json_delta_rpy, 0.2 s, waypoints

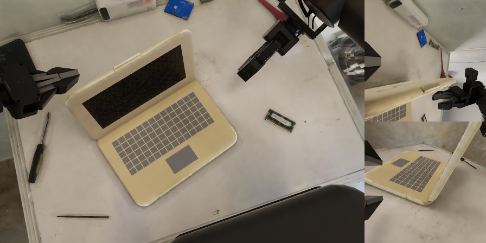R 408 -179 90, -32 79 -52, 45 -35 -82, 43. L 472 174 162, 24 -83 -51, -96 -28 1, 0. Camera 166 43 756, 25 -8 -96, -30 -95 0

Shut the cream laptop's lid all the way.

{"right": {"position": {"x": 5.3, "y": 8.6, "z": -0.6}, "rotation": {"roll": -1.4, "pitch": 1.6, "yaw": -2.5}}, "left": {"position": {"x": 3.1, "y": -18.8, "z": 2.1}, "rotation": {"roll": -0.2, "pitch": -0.1, "yaw": -0.4}}}
